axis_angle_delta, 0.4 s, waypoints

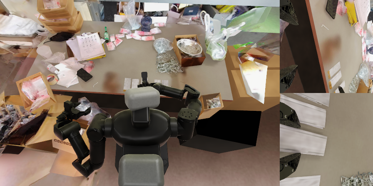R 504 -26 30, 58 4 -81, 6 -100 0, 60. L 268 436 142, 75 -34 -58, -40 -92 2, 92. Camera -192 -2 1231, 46 1 -89, -1 -100 -1

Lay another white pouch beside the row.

right position: 0.1 -5.9 0.2; rotation: 0.05 -0.11 0.99 2.6; gripper: 5.7
